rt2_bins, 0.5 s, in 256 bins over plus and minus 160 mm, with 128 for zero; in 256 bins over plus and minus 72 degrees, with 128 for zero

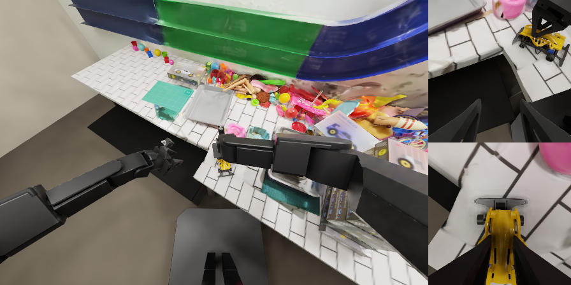R 500 -11 48, 15 1 -99, 17 -99 1, 27. L 453 190 111, 46 -54 -70, -75 -66 1, 47. Base. Camera 222 28 645, 50 1 -87, 1 -100 0

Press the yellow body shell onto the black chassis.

0 127 130 121 128 128 128 255 128 128 128 128 128 128 132 128 128 128
